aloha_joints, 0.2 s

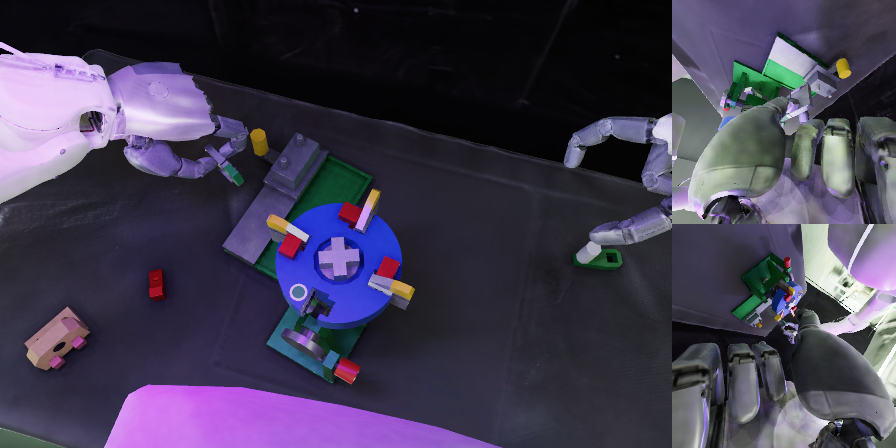R joints 118 -60 -20 87 -64 39 14, 466 -179 320, -32 56 -76, -95 -23 23, 74, tips -55 -51 202, -54 -136 203, -21 -75 99, -2 -79 92, 15 -87 82. L joints 112 -62 -37 91 -101 -2 20, 491 223 188, 9 -21 -97, 85 -50 18, 7, tips -40 89 191, -40 104 193, -20 75 102, 0 77 96, 19 83 84. Camera 187 3 796, 38 9 -92, 24 -97 0
[1.962, -1.078, -0.640, 1.589, -1.769, -0.044, 0.354, 0.07, -0.040, 0.089, 0.191, -0.040, 0.104, 0.193, -0.020, 0.075, 0.102, 0.000, 0.077, 0.096, 0.019, 0.083, 0.084, 2.055, -1.053, -0.350, 1.515, -1.112, 0.680, 0.240, 0.78, -0.055, -0.051, 0.202, -0.054, -0.136, 0.203, -0.021, -0.075, 0.099, -0.002, -0.079, 0.092, 0.015, -0.087, 0.082]

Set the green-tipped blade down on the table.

[1.950, -1.075, -0.650, 1.572, -1.776, -0.045, 0.347, 0.00, -0.040, 0.089, 0.192, -0.040, 0.104, 0.193, -0.020, 0.075, 0.102, 0.000, 0.077, 0.095, 0.019, 0.083, 0.084, 2.059, -1.053, -0.357, 1.516, -1.112, 0.679, 0.240, 0.80, -0.055, -0.051, 0.202, -0.053, -0.136, 0.203, -0.021, -0.075, 0.099, -0.002, -0.079, 0.093, 0.015, -0.087, 0.082]
